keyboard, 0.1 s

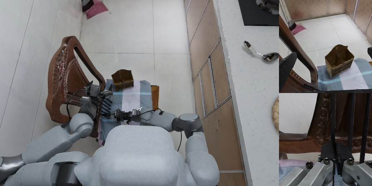R -233 1272 368, -98 18 11, 10 -4 99, 6. L -192 962 458, 16 46 87, 98 1 -18, 100. Camera 1379, 1 92 38, 100 -1 0

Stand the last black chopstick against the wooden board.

R> a1 s1 z14
